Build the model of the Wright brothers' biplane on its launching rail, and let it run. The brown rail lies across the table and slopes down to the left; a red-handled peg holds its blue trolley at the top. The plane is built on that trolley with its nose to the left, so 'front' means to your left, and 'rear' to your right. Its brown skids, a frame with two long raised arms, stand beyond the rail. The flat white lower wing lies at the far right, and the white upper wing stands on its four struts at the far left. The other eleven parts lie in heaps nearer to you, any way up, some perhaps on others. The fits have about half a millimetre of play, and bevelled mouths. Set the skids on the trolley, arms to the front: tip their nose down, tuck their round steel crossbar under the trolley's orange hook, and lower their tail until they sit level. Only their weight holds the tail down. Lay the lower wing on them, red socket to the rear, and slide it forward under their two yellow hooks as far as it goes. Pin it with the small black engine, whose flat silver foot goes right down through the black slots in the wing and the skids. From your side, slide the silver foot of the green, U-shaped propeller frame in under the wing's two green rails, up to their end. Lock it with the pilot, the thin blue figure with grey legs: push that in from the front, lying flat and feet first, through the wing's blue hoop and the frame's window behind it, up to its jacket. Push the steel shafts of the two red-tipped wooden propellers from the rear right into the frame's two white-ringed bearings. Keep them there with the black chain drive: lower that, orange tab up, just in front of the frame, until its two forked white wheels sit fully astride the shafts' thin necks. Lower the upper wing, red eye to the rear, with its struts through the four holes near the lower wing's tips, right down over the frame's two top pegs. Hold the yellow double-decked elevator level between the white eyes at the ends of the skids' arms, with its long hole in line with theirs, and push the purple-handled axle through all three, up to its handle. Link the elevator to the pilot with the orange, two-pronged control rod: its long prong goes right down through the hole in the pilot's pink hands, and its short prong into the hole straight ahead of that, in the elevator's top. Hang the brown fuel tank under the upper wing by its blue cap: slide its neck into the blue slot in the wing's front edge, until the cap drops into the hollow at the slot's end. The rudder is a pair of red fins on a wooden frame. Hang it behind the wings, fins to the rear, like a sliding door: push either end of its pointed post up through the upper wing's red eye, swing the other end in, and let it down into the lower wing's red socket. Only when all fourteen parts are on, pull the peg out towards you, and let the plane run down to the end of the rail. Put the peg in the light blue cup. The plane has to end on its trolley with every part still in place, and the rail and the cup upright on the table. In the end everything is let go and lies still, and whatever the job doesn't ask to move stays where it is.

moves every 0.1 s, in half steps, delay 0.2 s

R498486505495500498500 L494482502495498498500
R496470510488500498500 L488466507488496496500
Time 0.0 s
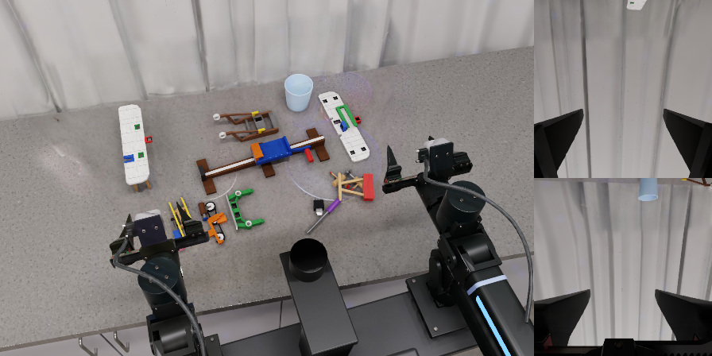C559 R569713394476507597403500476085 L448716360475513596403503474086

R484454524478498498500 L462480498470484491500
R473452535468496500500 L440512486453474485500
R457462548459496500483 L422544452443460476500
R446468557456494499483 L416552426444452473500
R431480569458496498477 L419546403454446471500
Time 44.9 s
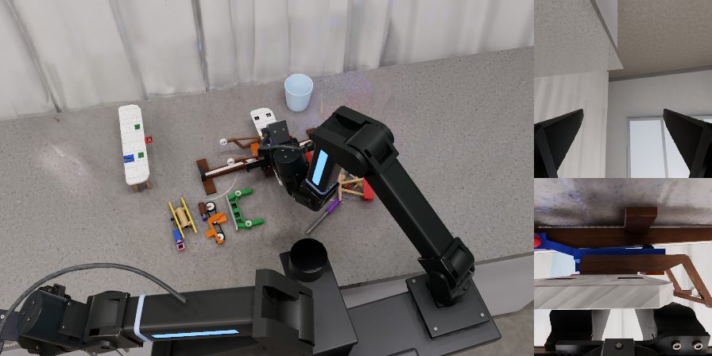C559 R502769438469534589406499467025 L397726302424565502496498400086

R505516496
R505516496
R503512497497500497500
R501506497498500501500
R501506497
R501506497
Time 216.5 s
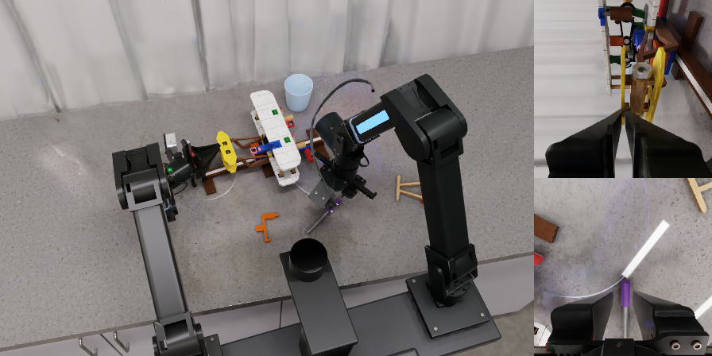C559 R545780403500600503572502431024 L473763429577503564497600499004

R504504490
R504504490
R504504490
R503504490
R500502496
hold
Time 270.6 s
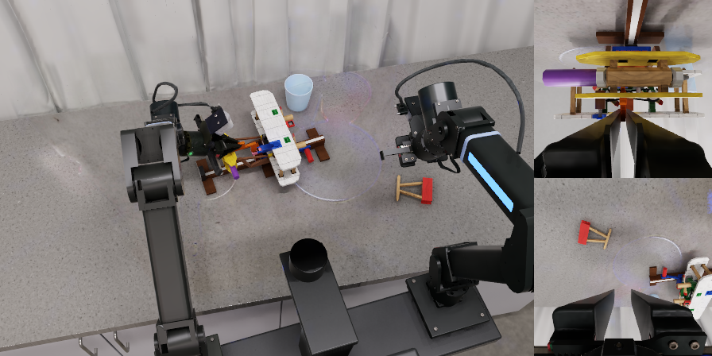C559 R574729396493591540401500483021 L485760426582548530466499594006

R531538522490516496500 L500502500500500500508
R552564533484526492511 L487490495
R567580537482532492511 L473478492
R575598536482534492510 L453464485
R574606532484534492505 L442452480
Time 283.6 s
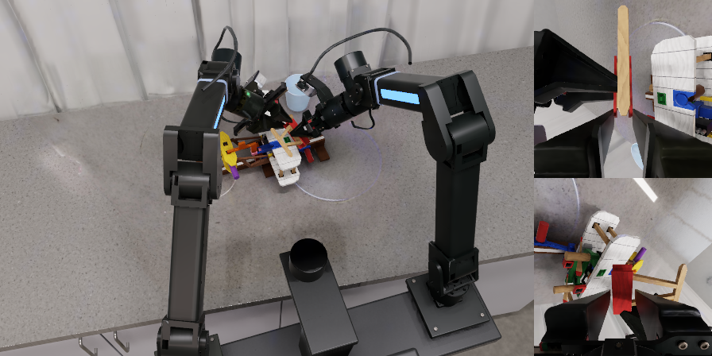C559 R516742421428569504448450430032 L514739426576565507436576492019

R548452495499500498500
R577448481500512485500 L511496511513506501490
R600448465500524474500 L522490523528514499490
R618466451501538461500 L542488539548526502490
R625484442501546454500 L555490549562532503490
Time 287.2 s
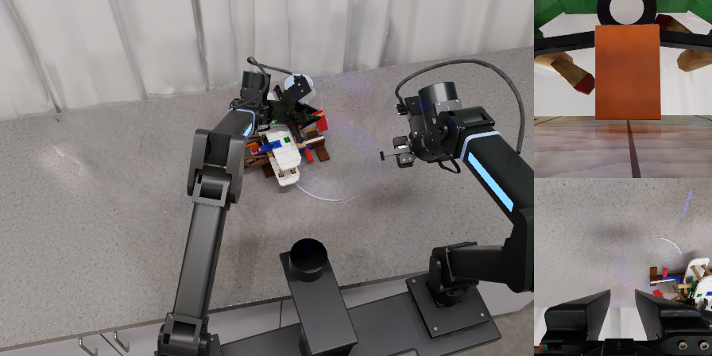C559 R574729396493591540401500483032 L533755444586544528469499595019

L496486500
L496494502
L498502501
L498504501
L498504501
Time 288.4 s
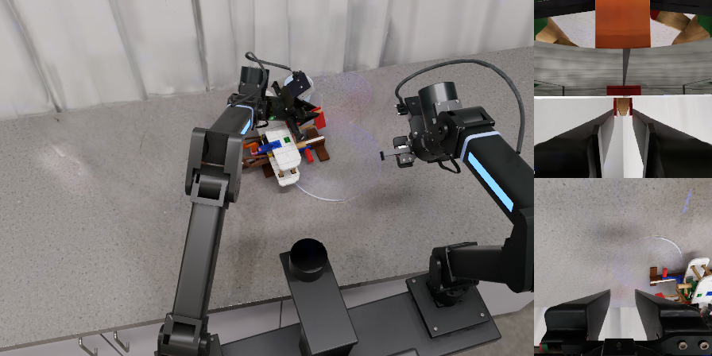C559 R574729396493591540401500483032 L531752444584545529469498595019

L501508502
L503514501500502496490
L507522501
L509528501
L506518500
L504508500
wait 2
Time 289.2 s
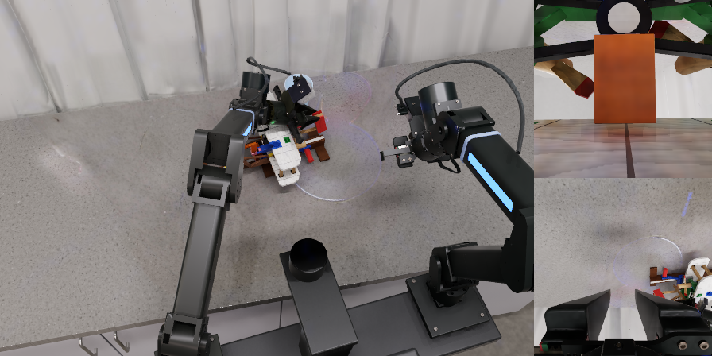C559 R574729396493591540401500483032 L532756444585544528469498595019

hold
hold
hold
hold
hold
hold
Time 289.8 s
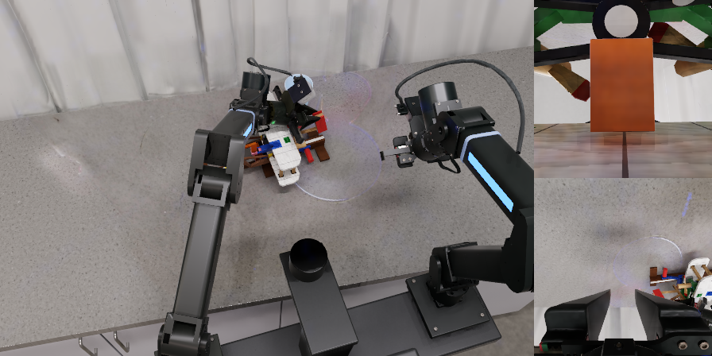C559 R574729396493591540401500483032 L533756445585544528469498595019

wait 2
L497494499
L496488500
L494486500
L493480499
L494474500501500502490
L494474500
L496484500
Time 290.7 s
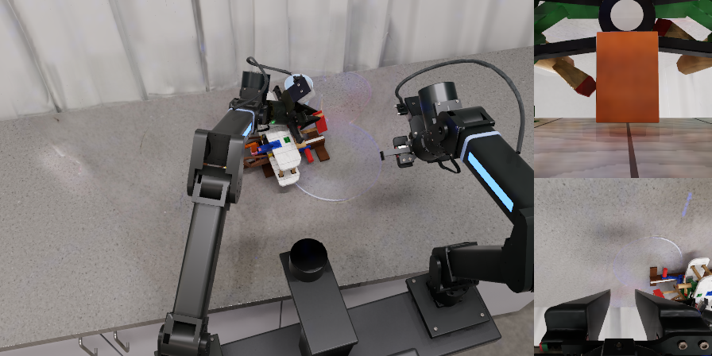C559 R574729396493591540401500483032 L532755444585544527470499595019

L496486502
L498488501
L498488501
L498492501
hold
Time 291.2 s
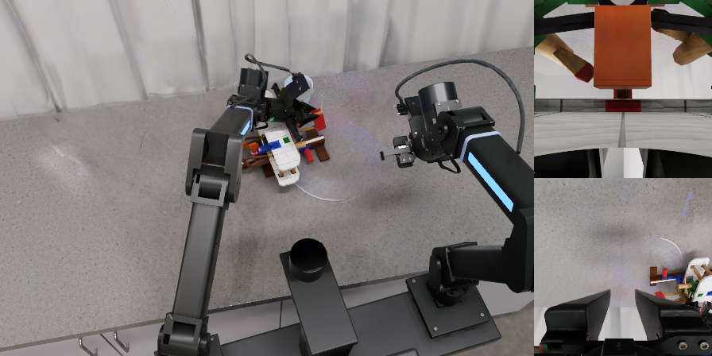C559 R574729396493591540401500483032 L532753444585544527470499595019

hold
hold
L500496500499500503490
L497490499498500505490
L497484499
L498488501
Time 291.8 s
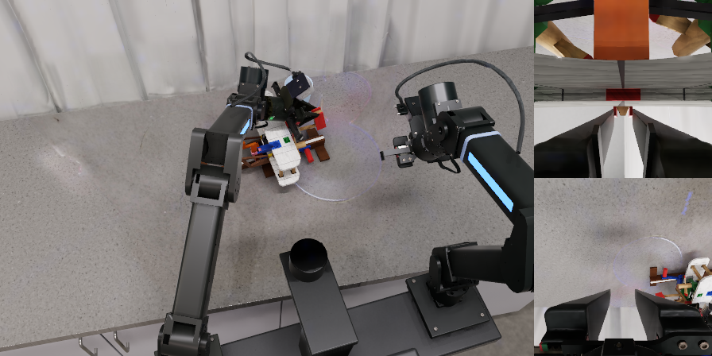C559 R574729396493591540401500483032 L531752444585545527470499595019

L501500502498500512490
L503512503493500520490
L506514500494500518490
L508520494492502518490
L507524497491500521490
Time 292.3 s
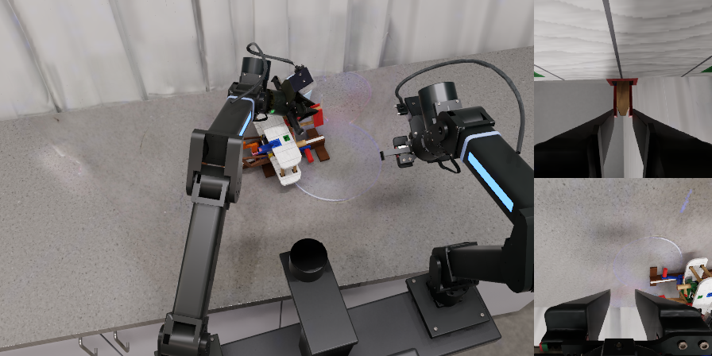C559 R574729396493591540401500483032 L531750445581553527470499595019

L507522497494500518490
L505520496496500510490
L503520497
L501522497
L503526497
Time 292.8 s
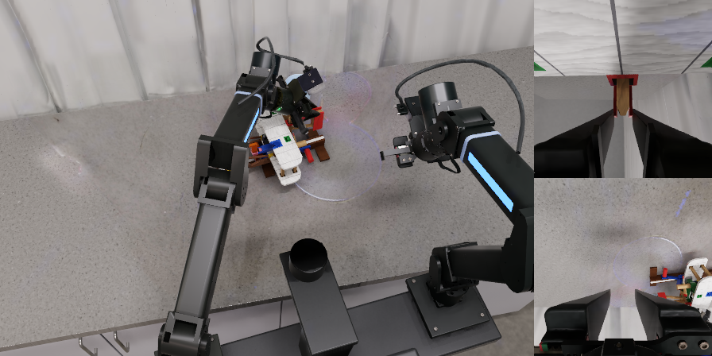C559 R574729396493591540401500483032 L532753445574562524470498595019

L503524497
L503526497
L503528497
L503526497
L500526496
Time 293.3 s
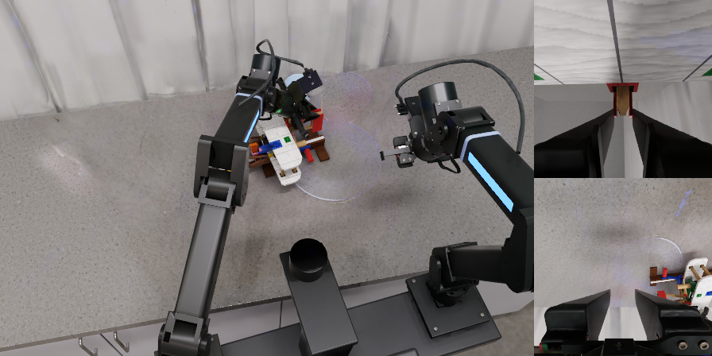C559 R574729396493591540401500483032 L532755445574563525470498595019

L500528494494500502490
L500524494494500502490
L500520494
L500520494
L500514496
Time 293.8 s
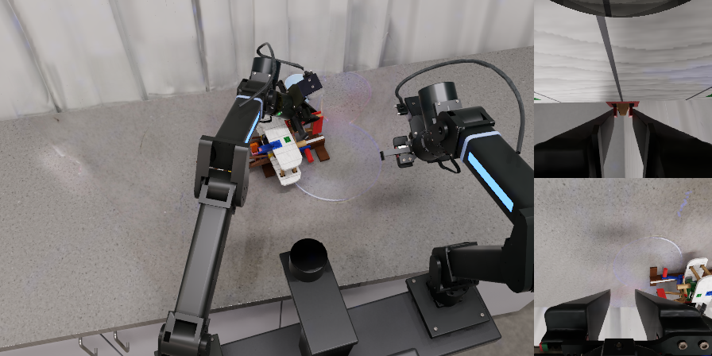C559 R574729396493591540401500483032 L532757445574563524470498595019

L501510497498500501490
L500510496
L500510496
L501506497
L501506497
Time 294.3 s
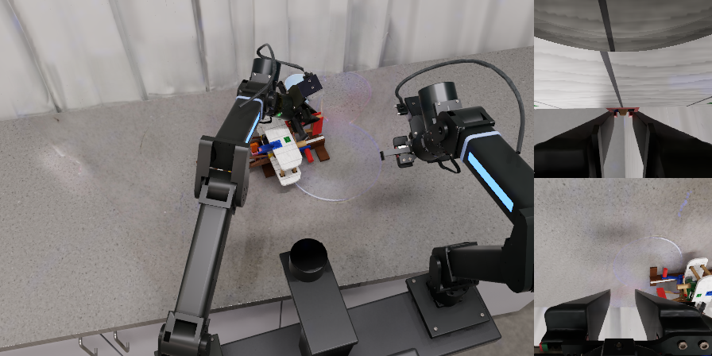C559 R574729396493591540401500483032 L532758445574563524470498595019

L500506496
L501506497
L501506497
L501506497
L501506497
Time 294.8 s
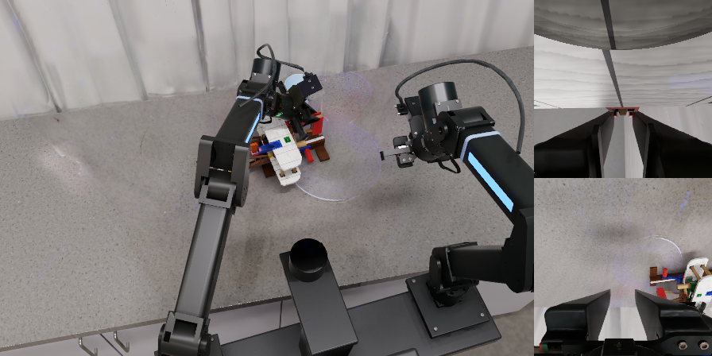C559 R574729396493591540401500483032 L532758445574563524470498595019

L499504498
L499504498
L499504498
L499504498
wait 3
R483522507494498511500 L500502500498500501514
R468544511488496522500 L500502500498500501508
R441566531479492539500 L487492495500500500505
R425574548477490550500 L475472497
R415576572480490558495 L458448498
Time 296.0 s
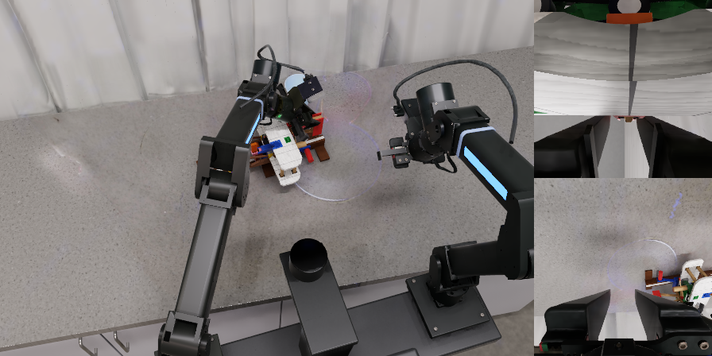C559 R571735397485593534402491482032 L532759443573564522470501596028

R415570587486492560495 L444434495506498498500
R420572594492492555500 L417426488502490499500
R424576589495492550500 L396422484498484501500
R428584582497492545500 L380424482494476502500
R430588572497492540500 L374432476491470504500
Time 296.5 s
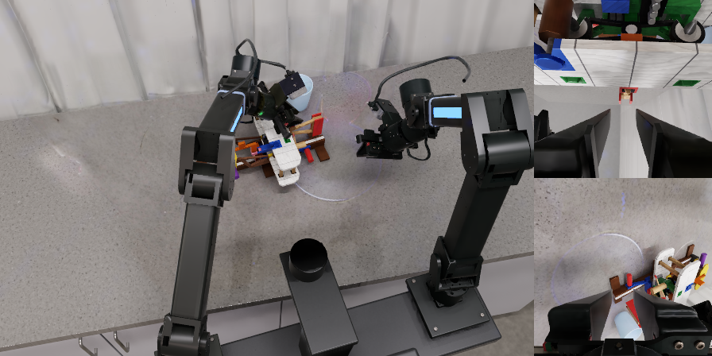C559 R553756415447583517416450481027 L518750439571566524466502594027

R435582553500492530500 L372444468487464505500
R438572538499494524500 L375448463486462508500
R446554522500496515500 L376452456486460508500
R453540511499498509500 L376456451485458506500
R471518503 L378460444485456506500
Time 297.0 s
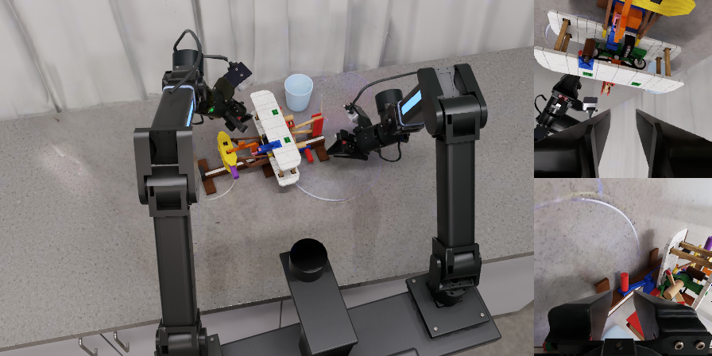C559 R539776429428569512431431479027 L488737431560572535442509581027

R487506499 L379464437485454506500
R497502497 L384466429485452506500
R496504495 L386468423485450506500
R496504495 L390474416485446506500
R498504494 L394476411485446506500
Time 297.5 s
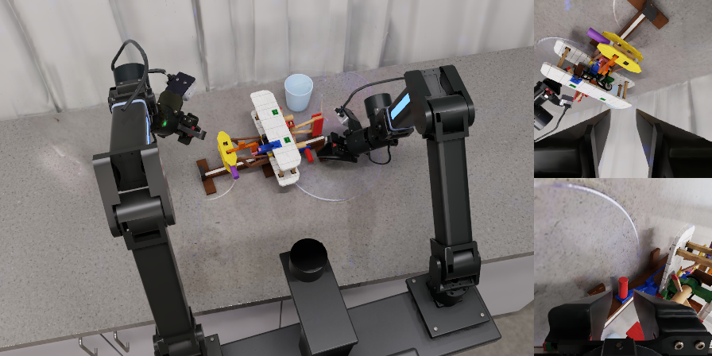C559 R534779430427567513432430478027 L457730413540581543414516549027

R498502494 L399480407485444506500
L403482401485442506500
L409486395486440508500
L414486390488438507500
L420488388488436507500
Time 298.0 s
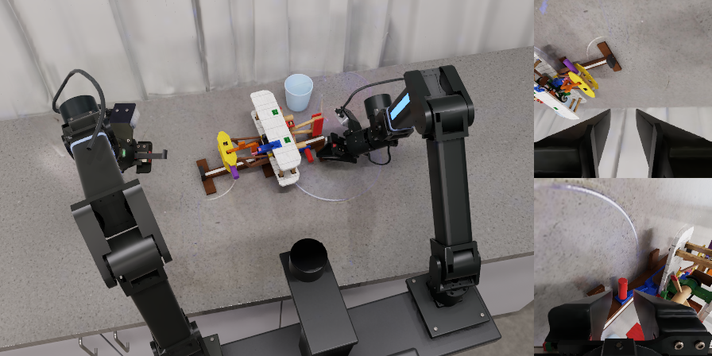C559 R534780430426566512433429479027 L436728391518588543402516509027

L422492385489432509500
L429494380491430510500
L434494376491428510500
L441492384492430512500
L450492389494434511500
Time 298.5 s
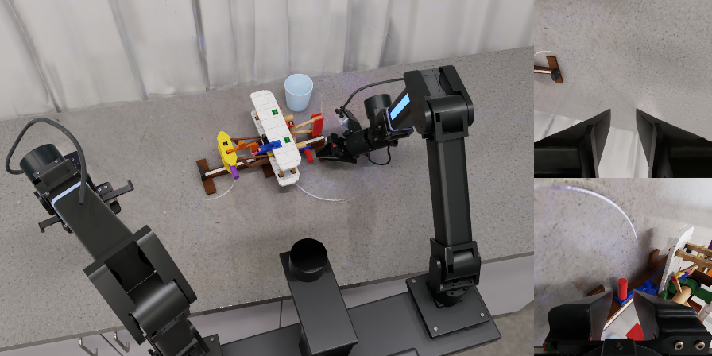C559 R534780430426566512433429479027 L419728362492594535411509455027

L460490408496442512500
L466490423496450512500
L477488460499472509500
L486488486500488506500
L492488501502498506500
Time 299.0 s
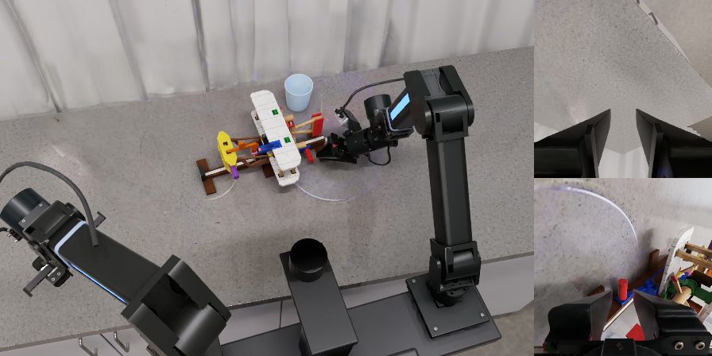C559 R534780429426566512433429479027 L410728339474594520439500420027

L492488501502498506500
L493488503
L493488503502498506500
L494490502
L494490502
L494494502
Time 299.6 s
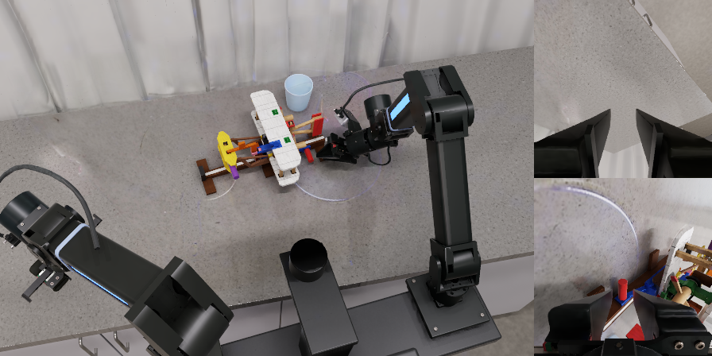C559 R534780429426566512433429479027 L409728338472594519442499418027

L498496501
hold
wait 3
R490508502
R482516503
R477518507
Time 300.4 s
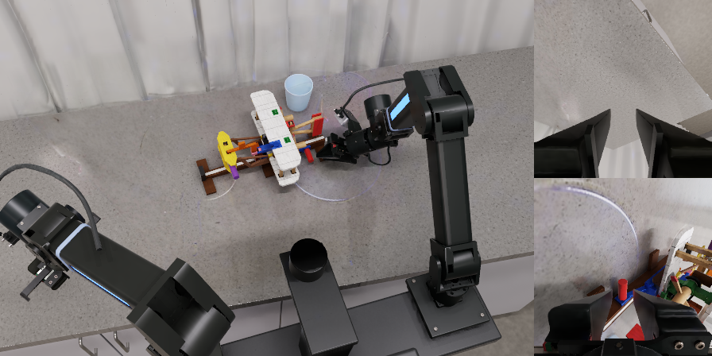C559 R533780429426566511433429479027 L409727338470593520442499418027

R479518513
R482516514
R483516511
R491508510
R499502509
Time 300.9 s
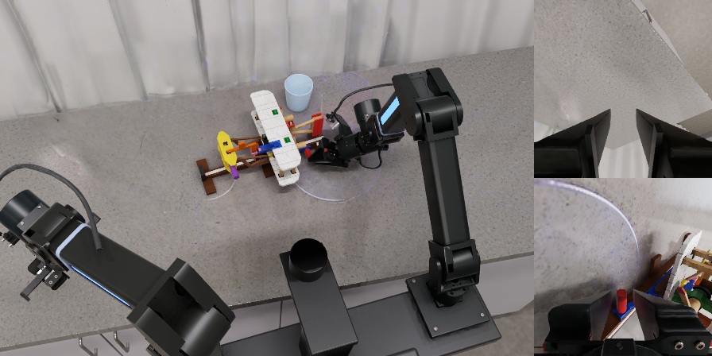C559 R528784429426566510434428479027 L409727338470594520442499418027

R504500509
R504500509
R504500509503502497473
R504500509503502497473
R500500506502502499487
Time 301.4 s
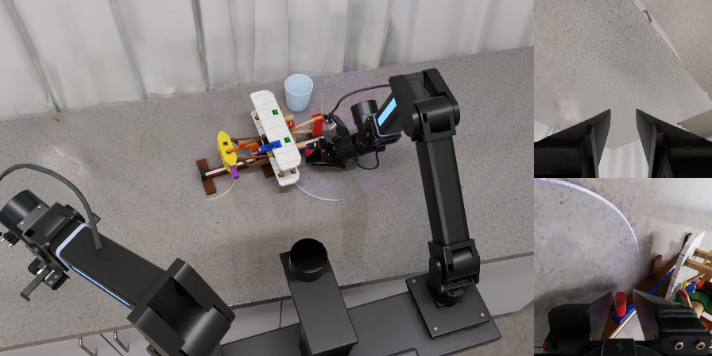C559 R528785429426566511433429479021 L409727338471594519442499418027

R500500506502502499487
R500498506502502499487
R504500494
R508500482
R513498469
R516498459
R515498462
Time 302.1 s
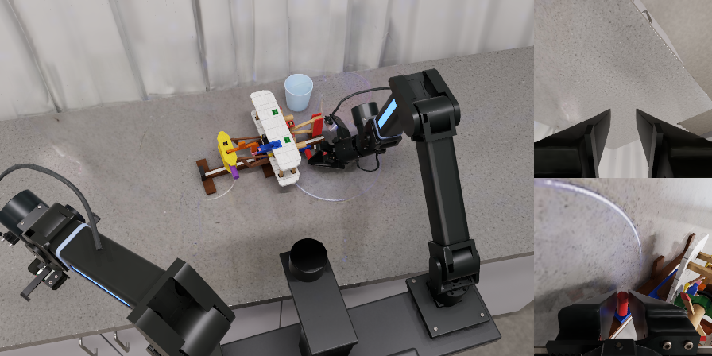C559 R529786427427567512432430478014 L409727338471594519442499418027

R513498464
R508498477
R502498488
R500496494
R500498494
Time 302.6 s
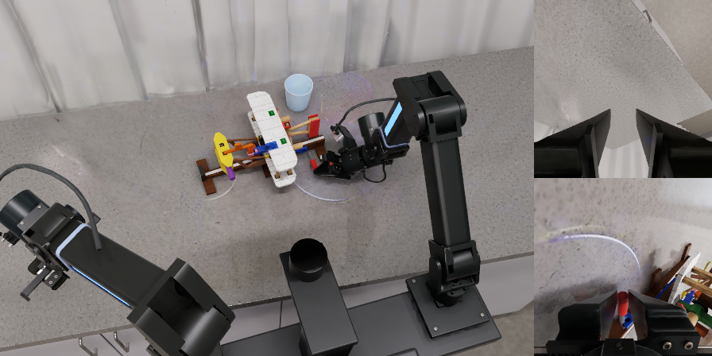C559 R531786421427567513432430479014 L409727338471594519442499418027

R500498494
R500498494
R500498494
R500498494
R498500496
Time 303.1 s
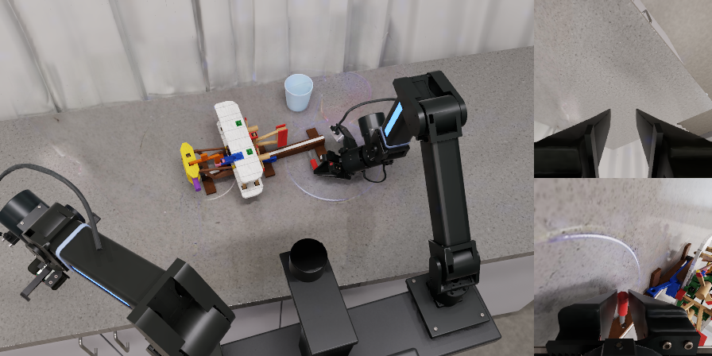C559 R531785421427567513432430479014 L409727338471594520442499418027

hold
hold
hold
hold
R499482509491510499490 L485500478500490500500
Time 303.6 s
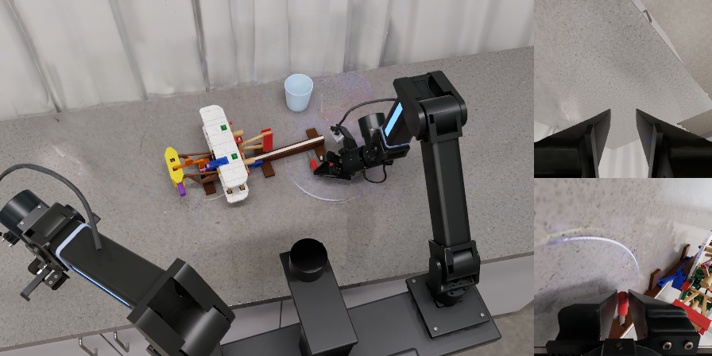C559 R531785420427567512432429479014 L409727338471594520442499418027

R499464520482522499490 L470500454500478500500
R499442539469542498490 L460500428500466500500
R499432550458554498490 L455500412500460500500
R498426557451566501490 L466500417500464500500
R498426559449572502490 L475500428500468500500
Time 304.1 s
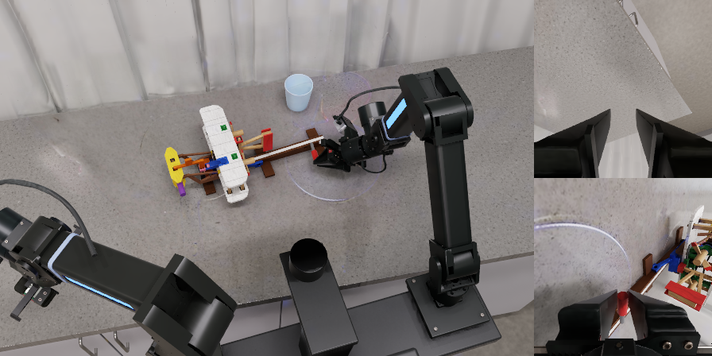C559 R530777425428568515431428499014 L403726328467593514457499410027

R497428562448576504490 L488500460500482500500
R497430566448576506490 L497500486
R495434571452578509490
R493438572455580512490
R493442577457580516490
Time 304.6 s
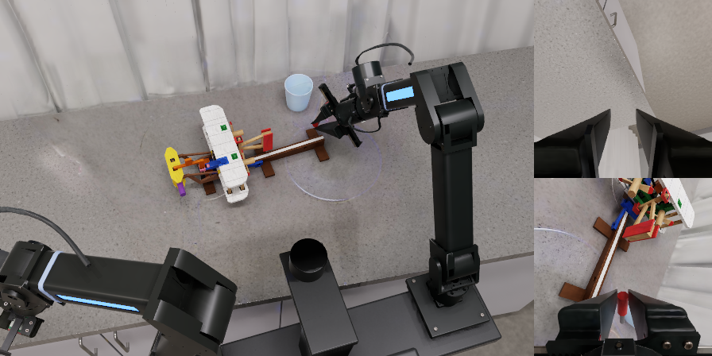C559 R528758441436573526450436558014 L398726316465593508474498403027

R490444582457580517490
R488456583459580521490
R486468581460580525490
R483480585464580528490
R481488590467582531490
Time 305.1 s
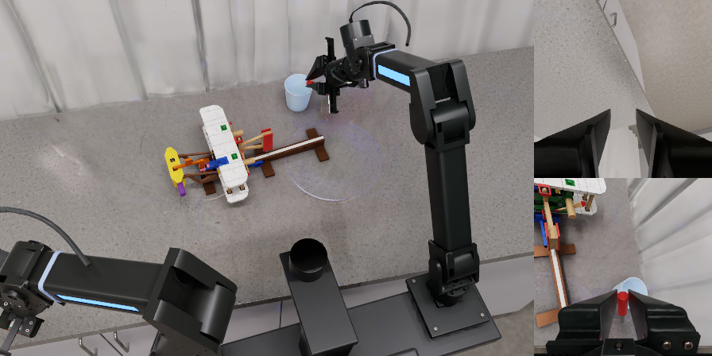C559 R524742461444573539504455589014 L399726316465593508474498403027

R478514589469578534490
R476536588471576536490
R487568557479552524490
R496584528488530513490
R502574514495514504490
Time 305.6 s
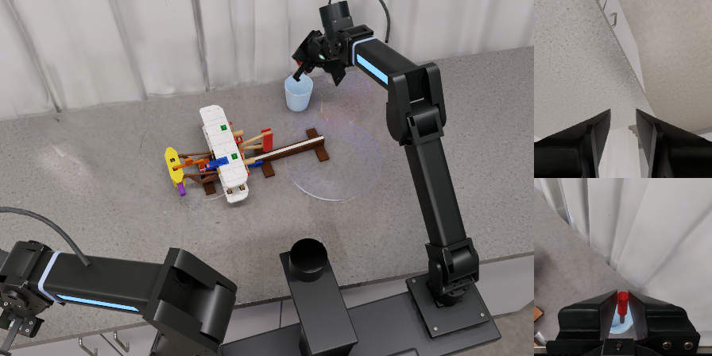C559 R517745483452570553563485576014 L399726316465593508474498403027

R505562511500508500490
R505534507
R504516505
R504506505
R503506503
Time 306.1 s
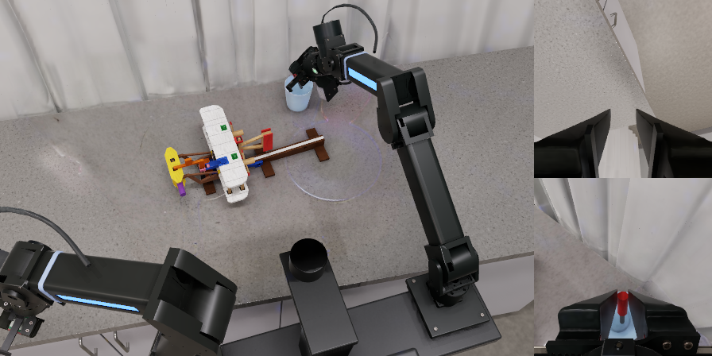C559 R517756484453570554566488574014 L399726316465593508474498403027

R503508503
R503508501
R500504500
hold
hold
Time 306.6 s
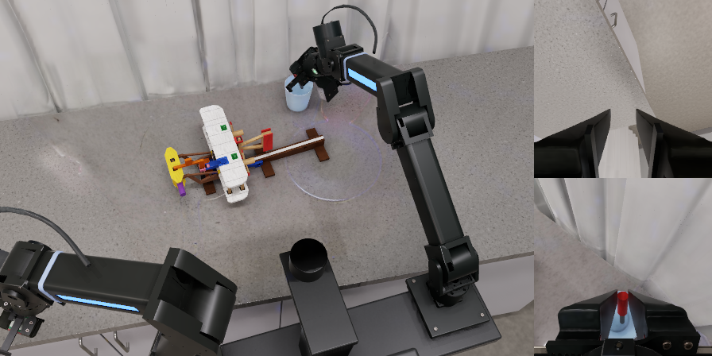C559 R518757485454570555568488573014 L399726316465593508474498403027

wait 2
R501516502
R501530502
R502544499
R502548499502500499490
R503548501
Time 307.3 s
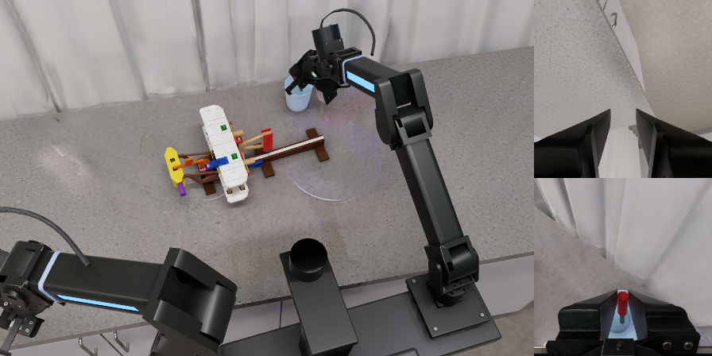C559 R518761485454570555568488572014 L399726316465593508474498403027

R501546502503498497490
R501534502
R501524502
R499508503
hold
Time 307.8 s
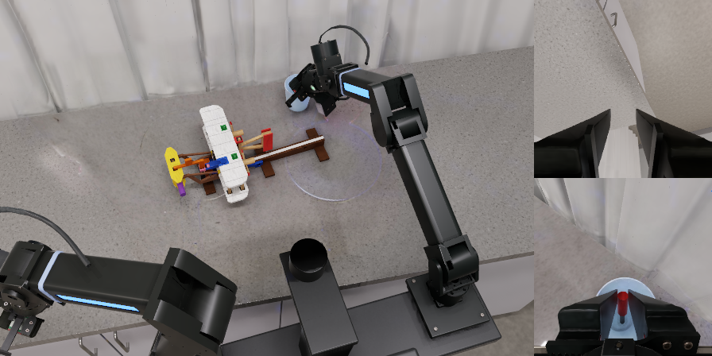C559 R518772484455571555568487572014 L399726316465593508474498403027

R499498503
hold
hold
hold
hold
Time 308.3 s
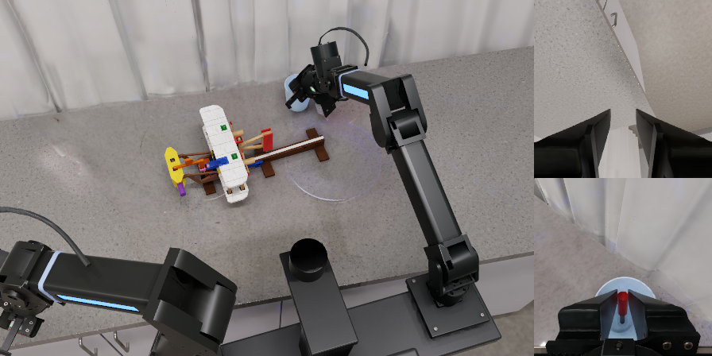C559 R518772485455570555567486573014 L399726316465593508474498403027

R500498500500500500514
R500500500500500500508
R500500500500500500505
hold
hold
